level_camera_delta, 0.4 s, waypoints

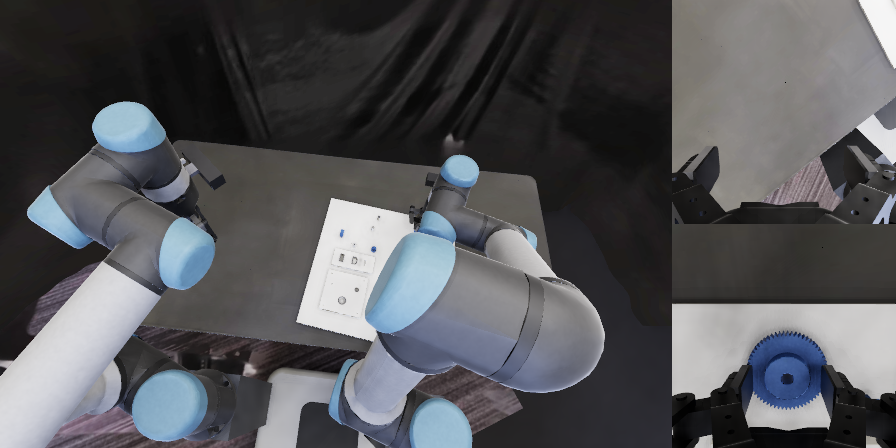R 276 910 433, 0 100 0, 97 0 -23, 47. L -269 655 312, 0 100 -3, 68 -2 -73, 85. Camera 951, 2 90 44, 100 -2 0

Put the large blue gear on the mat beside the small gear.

R500502500500500500458 L500500500500500500501
